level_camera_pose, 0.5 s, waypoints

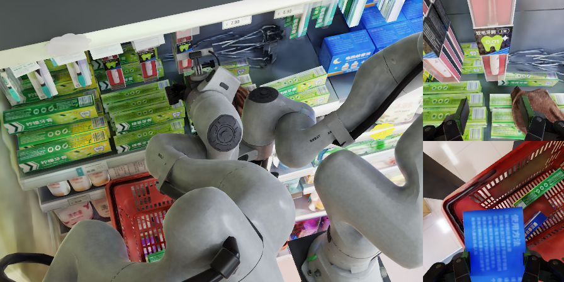R 102 1343 579, -6 94 -35, -96 4 28, 63. L -52 1057 762, -23 58 79, 96 -1 28, 74. Camera 1250, 0 87 49, 100 0 0
R526836395494594465404504528063 L487764440477558579596499528074

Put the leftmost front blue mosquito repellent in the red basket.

R520887391512597478404505471024
